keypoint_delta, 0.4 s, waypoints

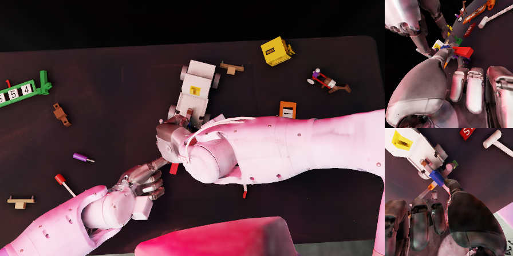R -27 838 154, 13 86 49, 97 -1 -25, 35, tips -54 -66 200, -49 -110 200, -28 -75 101, -8 -76 93, 11 -84 84. L -56 876 98, 89 3 46, -2 100 -3, 20, tips -46 80 194, -44 108 192, -28 79 97, -7 80 91, 12 87 82. Camera 946, 0 98 20, 100 0 0

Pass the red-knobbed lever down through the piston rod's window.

R500500500496500501505500499t500499500i500501500 L467497517505509488510500482t500501500i500500500m500500500r500500500
